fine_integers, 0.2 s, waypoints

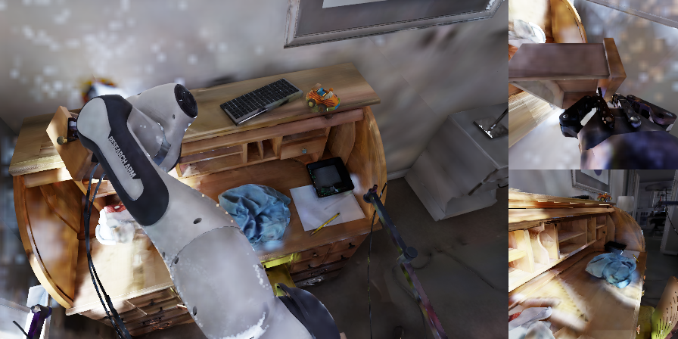R 646 316 810, 37 81 -46, -28 57 78, 18. Camera 67 37 1334, 57 -17 -80, -27 -96 1
64586,31579,80974,-987,23389,12738,1833

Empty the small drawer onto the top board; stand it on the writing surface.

58689,29084,79974,-2963,23752,11412,0
